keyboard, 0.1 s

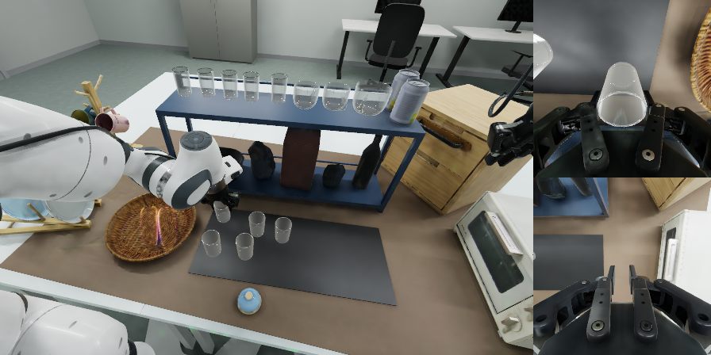R 483 296 387, 4 97 26, 99 0 -15, 22. L -137 632 532, 3 97 25, -99 1 11, 54. Camera 700, 1 68 73, 100 -2 0

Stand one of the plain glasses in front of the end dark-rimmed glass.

L> r4 x41
